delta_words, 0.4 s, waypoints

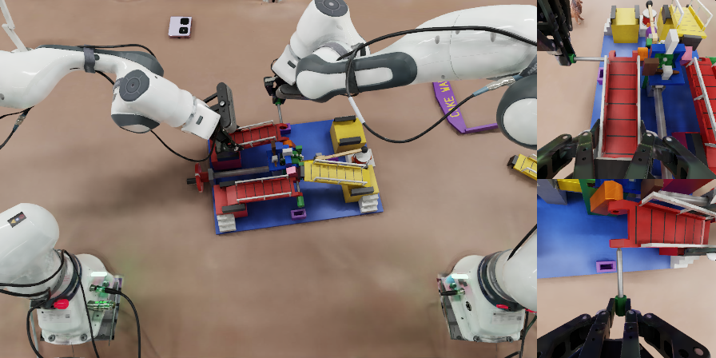R 21 908 591, -28 96 0, -95 -28 -14, 17. L -91 914 463, 52 85 9, 14 1 -99, 52. Camera 1027, -1 94 35, 100 1 0

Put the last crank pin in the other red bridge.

R right 9 up 4 near 31 tipaway 0 close 16 L close 40
